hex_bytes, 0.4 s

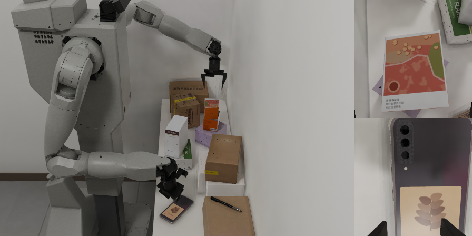R -19 1356 1349, 11 98 14, 79 0 -61, 41. L 190 1124 1930, -7 76 -64, -99 0 11, 89. Camera 1421, 0 56 83, 100 0 0

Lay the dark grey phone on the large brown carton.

7CB8A889B7FB7F2802000800800800800800800000
